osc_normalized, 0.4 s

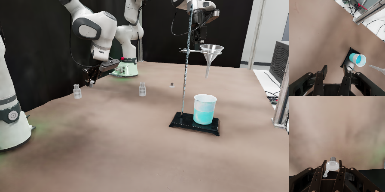R 103 -141 142, -43 5 -90, -14 -99 1, 38. L 597 118 309, 18 -24 -95, 49 -82 30, 50. Camera 712 -914 430, -35 87 -36, 93 37 0

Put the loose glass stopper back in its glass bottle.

[-0.533, 0.257, 0.004, 0.004, 0.002, -0.002, 1.00, -0.284, 0.397, -0.363, 0.132, 0.075, -0.067, -0.13]
